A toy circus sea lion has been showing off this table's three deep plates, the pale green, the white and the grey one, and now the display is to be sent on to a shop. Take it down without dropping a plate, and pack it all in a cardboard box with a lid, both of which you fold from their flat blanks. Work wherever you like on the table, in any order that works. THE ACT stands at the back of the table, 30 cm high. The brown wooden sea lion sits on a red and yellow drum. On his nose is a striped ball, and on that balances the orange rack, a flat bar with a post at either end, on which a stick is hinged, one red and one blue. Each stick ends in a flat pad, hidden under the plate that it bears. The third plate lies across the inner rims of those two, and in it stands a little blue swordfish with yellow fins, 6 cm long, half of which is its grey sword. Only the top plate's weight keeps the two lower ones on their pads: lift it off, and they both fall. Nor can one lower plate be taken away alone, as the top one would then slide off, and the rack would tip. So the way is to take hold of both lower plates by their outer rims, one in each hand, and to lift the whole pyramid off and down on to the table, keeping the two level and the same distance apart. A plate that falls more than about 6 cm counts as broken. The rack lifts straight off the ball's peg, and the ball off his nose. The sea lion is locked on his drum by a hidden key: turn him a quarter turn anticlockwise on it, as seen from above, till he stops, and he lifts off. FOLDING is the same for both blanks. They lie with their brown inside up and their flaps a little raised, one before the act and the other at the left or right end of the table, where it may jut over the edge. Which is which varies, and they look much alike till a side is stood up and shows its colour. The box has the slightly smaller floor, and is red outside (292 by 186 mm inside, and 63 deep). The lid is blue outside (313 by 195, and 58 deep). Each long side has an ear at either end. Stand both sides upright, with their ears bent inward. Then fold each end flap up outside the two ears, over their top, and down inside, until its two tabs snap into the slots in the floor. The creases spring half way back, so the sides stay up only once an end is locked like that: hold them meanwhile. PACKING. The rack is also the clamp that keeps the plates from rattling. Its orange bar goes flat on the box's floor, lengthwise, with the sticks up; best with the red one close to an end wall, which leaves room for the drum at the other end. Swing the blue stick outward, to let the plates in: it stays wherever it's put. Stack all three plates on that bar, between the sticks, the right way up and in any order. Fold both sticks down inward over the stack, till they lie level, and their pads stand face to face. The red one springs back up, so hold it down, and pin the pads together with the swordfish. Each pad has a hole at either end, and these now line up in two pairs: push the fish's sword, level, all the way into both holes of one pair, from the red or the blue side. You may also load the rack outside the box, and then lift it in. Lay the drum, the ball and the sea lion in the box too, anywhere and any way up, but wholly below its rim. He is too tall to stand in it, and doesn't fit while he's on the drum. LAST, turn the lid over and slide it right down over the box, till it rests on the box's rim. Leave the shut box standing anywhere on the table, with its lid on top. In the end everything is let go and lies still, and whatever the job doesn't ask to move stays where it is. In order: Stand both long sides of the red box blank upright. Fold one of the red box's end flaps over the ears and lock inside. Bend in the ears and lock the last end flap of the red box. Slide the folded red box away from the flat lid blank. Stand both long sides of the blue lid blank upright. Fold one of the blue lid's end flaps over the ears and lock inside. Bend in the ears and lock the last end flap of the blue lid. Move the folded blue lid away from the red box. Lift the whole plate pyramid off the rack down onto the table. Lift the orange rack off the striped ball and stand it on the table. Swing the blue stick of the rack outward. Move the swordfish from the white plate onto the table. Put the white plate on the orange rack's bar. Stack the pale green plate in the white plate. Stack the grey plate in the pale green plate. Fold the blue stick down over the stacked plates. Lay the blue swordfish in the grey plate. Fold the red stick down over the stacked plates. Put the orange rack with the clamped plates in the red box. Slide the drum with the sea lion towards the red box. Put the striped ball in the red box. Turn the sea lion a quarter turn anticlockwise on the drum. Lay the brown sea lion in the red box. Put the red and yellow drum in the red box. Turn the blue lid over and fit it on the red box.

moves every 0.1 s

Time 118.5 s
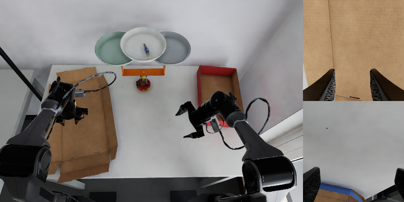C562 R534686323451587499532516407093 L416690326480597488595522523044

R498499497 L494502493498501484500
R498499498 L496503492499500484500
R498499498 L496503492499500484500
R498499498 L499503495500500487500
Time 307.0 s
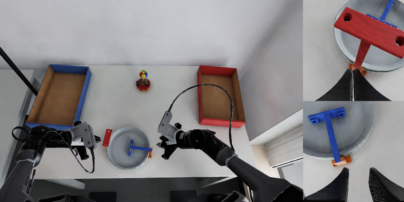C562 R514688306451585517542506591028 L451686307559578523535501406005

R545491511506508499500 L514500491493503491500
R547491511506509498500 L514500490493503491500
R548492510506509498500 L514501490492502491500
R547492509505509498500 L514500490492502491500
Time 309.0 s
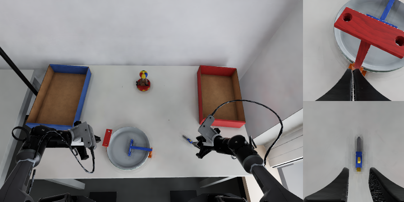C562 R552699310460586530564503577028 L451686307559578523535501406005

R506501502 L514500491493503491500
R505500502 L514500490493503491500
R504499501 L514500490492502491500
R504499501 L514501490492502491500
R505499501 L514500491493503491500
R504499501 L514500491493503491500
R504499501 L514500490493503491500
R504499501 L514501490492502491500
R504499501 L514500490492503491500
R504499501 L514500491493503491500
R504499501 L514500490493503491500
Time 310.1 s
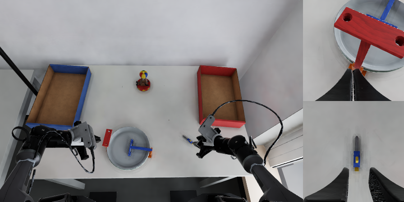C562 R553700311460586531564502577028 L451686307559578523535501406005

R504500501 L514500490493503491500
R504499500 L514500490492502491500
R502499500 L514501490492502491500
L514500491493503491500
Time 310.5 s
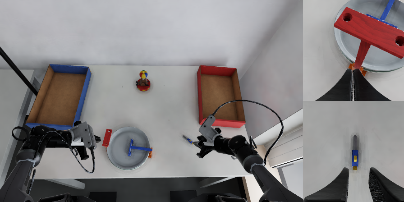C562 R553700311461586531564502576028 L451686307559578523535501406005

L514500491493503491500
L514501490493503491500
R497507502 L514500491492502491500
R494514504 L513500491492502491500
R494515505 L513500491492502491500
R492515504 L513500491493503491500
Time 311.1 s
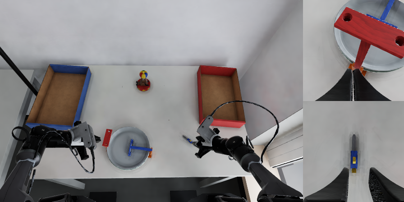C562 R553703312462587532565500576028 L451686307559578523535501406005

R492513503 L512500492493502491500
R491512502 L512500492493502491500
R493510502 L512500492492502491500
R493508501 L513500491492503491500
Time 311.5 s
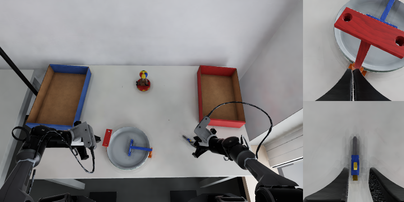C562 R551707313462587533565499576028 L451686308559578523535501406005

R493508501 L512500492493503491500
R493508500499498501500 L512501491492503491500
R494507500 L512501491492502490500
R495504499 L511501492492502490500
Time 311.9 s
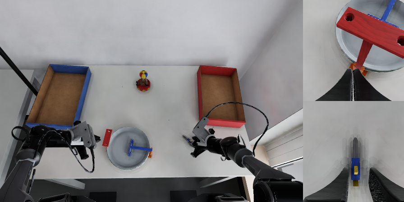C562 R550709314462587533565500576028 L450686308559578523535501406005

R495502498 L511501492492502491500
R495500498 L512501491492503491500
R495500497 L513500491493503490500
R496500497 L513500490492503490500
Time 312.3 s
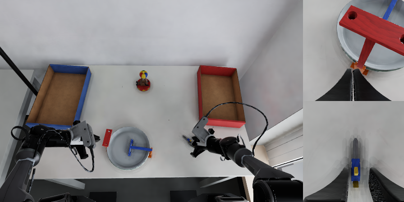C562 R550709314462587533565499576028 L450686308558578523536501407005

R496500498 L513500490492503491500
R496500498 L514500490492503490500
R496500498 L514500490492503490500
R496500498 L514500490492504490500
R496500498 L514501490492503490500
R496500498 L514500490492503490500
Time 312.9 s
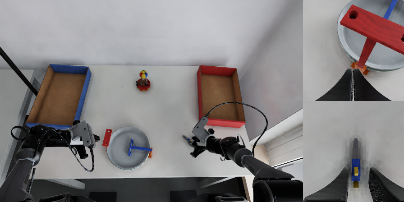C562 R550709314462587533565500576028 L450686308558578523536501407005

R496500498 L514500489492503490500
R497500498 L514500489492503490500
R497500498 L514500489492503490500
R497500498 L514500489492503490500
R497500498 L514500489492503490500
R497500498 L513500490494503492500
R497500498 L510499492496503494500
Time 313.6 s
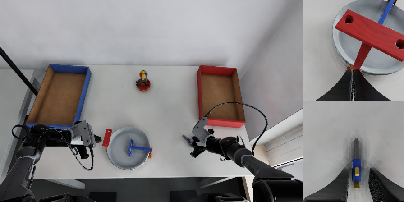C562 R550709314462587532565500576028 L452686307563575520535495407005

R497500498 L506500494497502496500
R497500498 L505500494497502497500
R498500498 L505500494497502497500
R498500499 L505500494497502497500
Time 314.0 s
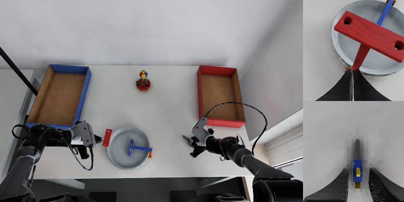C562 R549710314462587532564500577028 L452686307563575519535495406005

L505500494498502498500
L504500495498502498500
L504500495498501498500
L504500495498501498500
L504500495498501498500
L504500495498501498500
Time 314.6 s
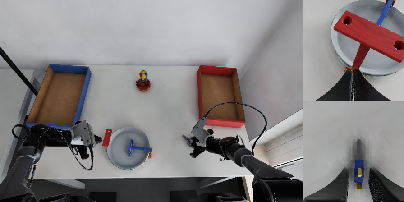C562 R549710314461587532564500577028 L452686307563575519535494406005

L504500495498501498500
L504500495498501498500
L503500496
L502500497
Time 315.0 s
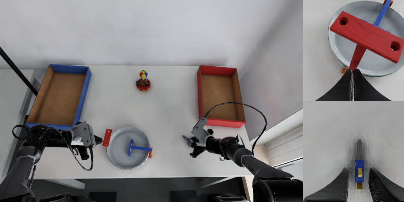C562 R549710313461587532564501577028 L453686306564574518534493406005

hold
hold
hold
R500500500500500500472 L504499500501500501500
R500500500500500500472 L507499501502500502500
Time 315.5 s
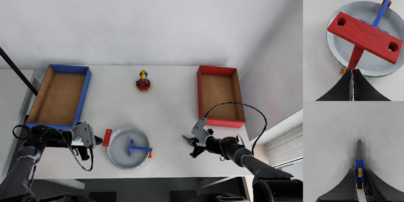C562 R549710313461587532564501577012 L453686306565574517533492406005

R500500500500500500486 L505500503504499504500
R500500500500500500492 L501500506505498505500
R500500500500500500492 L498500507506498506500
R500500500500500500492 L498500508506498506500
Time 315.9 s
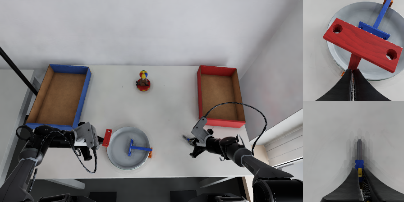C562 R549710313461587532564501577009 L455686306562576520534497406005

R498485502501499500492 L502500506505498505500
R496470504502498500492 L506500505504498504500
R494458506503498500492 L509500504503498504500
R496466506503499499492 L506500505503498503500
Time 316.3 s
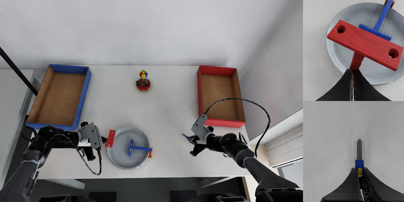C562 R547702314460586530562501579009 L457686307560577521534500406005

R492467504504496499492 L507501505503498503500
R487464503504493499492 L508503505503498502500
R483458504505490499492 L511504505503498502500
R475466500505489499492 L511507505502497502500
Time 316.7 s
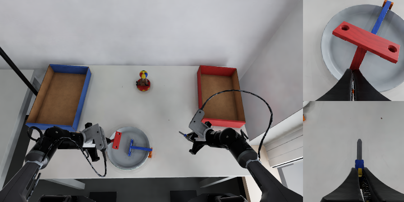C562 R542692313457586527553501585009 L461687306560577521533500406005

R468475496505489499492 L511509505502497502500
R465482494505490500492 L509511505501497502500
R462487495505490500492 L508513506502498502500
R461490497505490501492 L507514506502498502500
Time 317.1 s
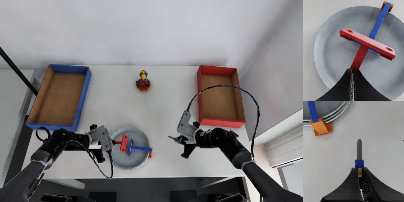C562 R530689307454587519539501592009 L465690305560577521534499406005

R461493498505491501492 L506514505502499502500
R465494501505492501492 L503511505503499502500
R470494504505494501492 L501508506503500502500
R475493506506496501492 L499506505503500503500
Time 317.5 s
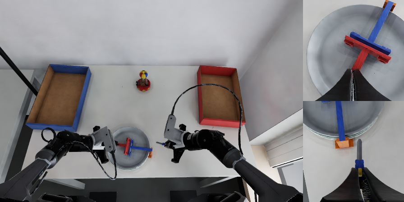C562 R519689303452587511526502597009 L467693306560577521535498406005

R479493508506498501492 L498505505503500503500
R482493509506499502492 L498504505503500503500
R485492510506500502492 L498504504503500503500
R487492511507500502492 L497503504503500503500
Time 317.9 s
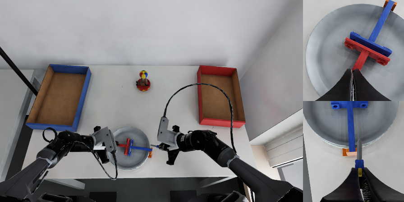C562 R514689301452587509520502598009 L468694306560577521535498406005

R489492512507501502492 L497503504503500503500
R491492514506502502492 L497505504503500503500
R492492514506503503492 L497508504502500503500
R492491514506504503492 L497509503502501503500
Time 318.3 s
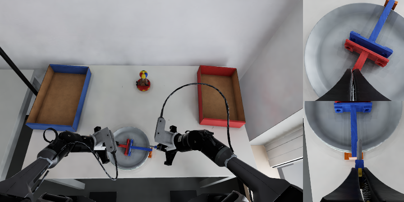C562 R512689300452587508519501598009 L468695306560577521535499406005

R492491513506504503492 L497509503502501503500
R493491514507504503492 L496508502502501503500
R495491515507504503492 L495508502502500504500
R496492515507504502492 L495508501501500504500
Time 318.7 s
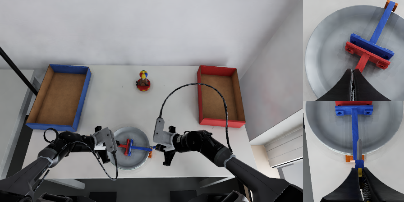C562 R511689300452587508519501598009 L468695306561576522534499406005

R497492515506503502492 L494508501501500504500
R497492515506503503492 L494508501501500504500
R497491515506503503492 L494508501501500505500
R497491514506503503492 L494508501501500505500
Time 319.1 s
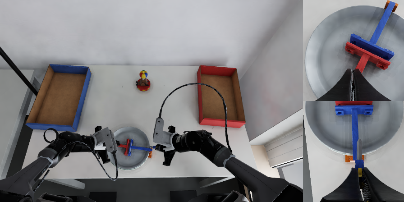C562 R511689300452587508519501598009 L468695306562576522534499406005

R497491514506503503492 L494508501501500505500
R497492514506503503492 L494508501501500505500
R497491514506503503492 L494508501501500505500
R497491514506503503492 L494508501501500505500
R497492514506504503492 L494508501501500505500
R497492514506504503492 L494508501501500505500
R496492513506504503492 L494508501501500505500
R495492513506504503492 L494508501501500505500
R495492513506504503492 L494508501501500505500
R495493513506504503492 L494508501501500505500
R495493514506504503492 L494508501501500505500
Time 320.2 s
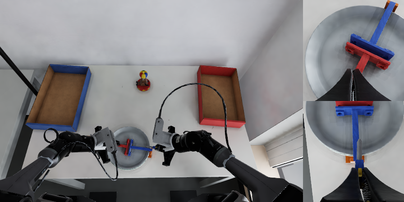C562 R510689300452587508519501598009 L469695306562576522534500406005

R495493514506504503492 L494508501501500505500
R495493513506504503492 L494508501501500505500
R494493513506504503492 L494508501501500505500
R495493514506504503492 L494508501501500505500
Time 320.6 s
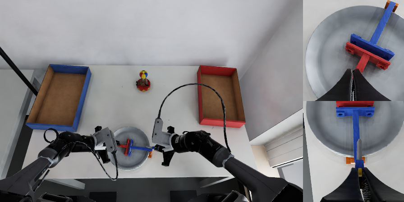C562 R510689300452587508519501598009 L469695306562576522534500406005

R496493514506504503492 L494508501501500505500
R496492514506504503492 L494508501501500505500
R496492514506504503492 L494508501501500505500
R496492514506504503492 L494508501501500505500
R497492514506503503492 L494508501501500505500
R497492514506503503492 L494508501501500504500
R497492514506504503492 L494508501501500505500
R496492514506503503492 L494508500501500505500
R496492514506503503492 L494508500501500505500
R496491514506503503492 L494508500501501505500
R496491513507503503492 L494508500501501505500
R496491513507503503492 L494508501501500505500
R496491514506504503492 L494508501501500505500
R497491514506504503492 L494508500501501505500
R497491514506504503492 L494508500501501505500
R497491514507503503492 L494508501501501505500
R497494513507504503492 L494508501501500505500
R498496512506505503492 L494508500501500505500
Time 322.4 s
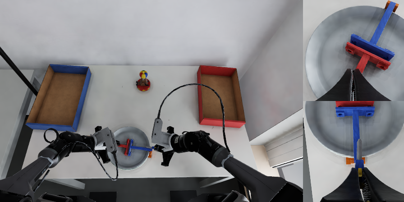C562 R509690300452587508519501598009 L469695306562576522535500406005

R498499510506506503492 L494508500501501505500
R499498510505506503492 L494508500501501505500
R497499510506505503492 L494508500501500505500
R496499510506505503492 L494508501501500505500
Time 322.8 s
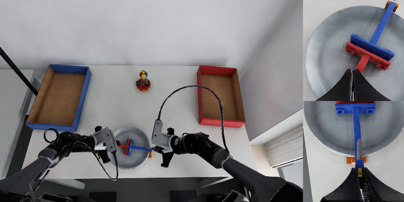C562 R509691299452587509520501598009 L469695306562576522535500406005

R496498511506504503492 L494508501501501505500
R497496512505504503492 L494508501501501505500
R498495512505504503492 L494508500501501505500
R498495512506504503492 L494508500501500505500
